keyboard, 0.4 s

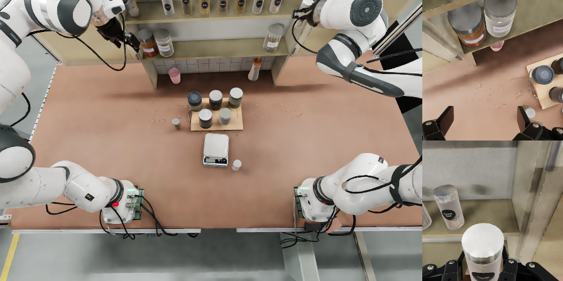R 365 498 744, -3 56 83, 100 0 3, 43. L -357 573 646, 9 97 24, 94 0 -33, 84. Camera 1048, -1 93 36, 100 1 0

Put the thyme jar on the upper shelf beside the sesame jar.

R> w1 x23
